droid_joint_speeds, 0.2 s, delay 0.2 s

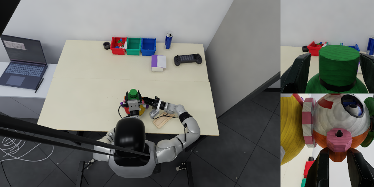R joints -52 -61 55 13 -31 -45 -23, 311 -42 178, 32 95 0, 0 0 100, 20. L joints -40 1 -44 -37 -25 49 80, 317 18 256, 98 12 15, 12 -99 0, 57. Camera -110 -47 1058, 47 3 -88, 2 -100 -2

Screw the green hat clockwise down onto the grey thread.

[0.00, 0.00, 0.00, 0.00, 0.00, 0.00, 0.00, 1.00, 0.00, 0.00, 0.00, 0.00, 0.01, 0.00, 0.00, 0.32]
